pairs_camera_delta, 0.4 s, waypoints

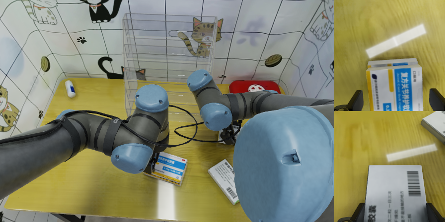R 265 91 849, 56 61 56, -24 77 -59, 79. L -32 160 748, -1 60 80, 37 -74 56, 88. Camera 755, -1 -61 -79

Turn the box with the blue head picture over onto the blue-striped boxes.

R: position x=-1 y=-15 z=-19 rotation rx=+0.1 ry=+0.0 rz=+0.0 grip=-1 | L: position x=-132 y=-39 z=+22 rotation rx=+2.7 ry=+2.6 rz=+10.3 grip=-1
